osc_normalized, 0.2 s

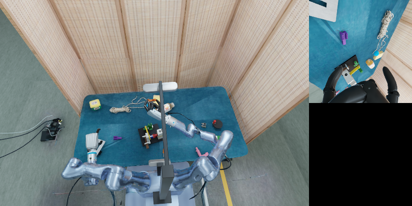R 445 23 457, 96 15 -25, -9 97 22, 52, tips -36 94 120, -52 132 137, -52 87 95, -55 85 65, -70 83 53. L 332 410 208, 54 -48 -69, 81 8 58, 77, tips 28 86 132, 44 147 141, 38 76 82, 48 74 63, 62 70 51. Camera -181 36 1406, 54 -2 -84, -6 -100 -1

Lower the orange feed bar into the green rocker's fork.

[-0.012, -0.105, -0.009, 0.221, 0.030, 0.031, 0.97, 0.000, 0.000, 0.000, 0.000, 0.000, 0.000, 0.000, 0.000, 0.000, 0.000, 0.000, 0.000, 0.000, 0.000, 0.000, 0.000, 0.000, 0.000, 0.000, 0.000, 0.000, -0.67, 0.000, 0.000, 0.000, 0.000, 0.000, 0.000, 0.000, 0.000, 0.000, 0.000, 0.000, 0.000, 0.000, 0.000, 0.000]
